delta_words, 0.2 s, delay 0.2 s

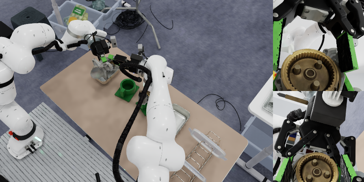R -136 987 856, -93 3 37, 15 94 31, 73. L -163 994 811, 39 1 -92, -3 -100 -2, 80. Camera 1303, 0 83 55, 100 0 0

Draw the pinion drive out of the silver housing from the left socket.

R down 4 away 3 tipaway 0 close 1 L left 1 tipaway 0 close 40
